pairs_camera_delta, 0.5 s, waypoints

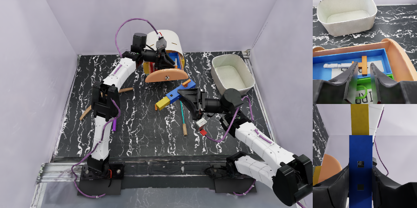R 93 -33 755, -100 -7 4, 0 -48 -88, 32. L 81 -199 948, 99 12 8, -6 85 -52, 21. Camera 951, -3 -50 -86

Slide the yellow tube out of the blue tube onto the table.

R: position x=+0 y=+0 z=+0 rotation rx=+0.1 ry=+0.0 rz=+0.1 grip=-32 | L: position x=-6 y=-31 z=-79 rotation rx=-0.2 ry=-0.2 rz=-0.2 grip=-1
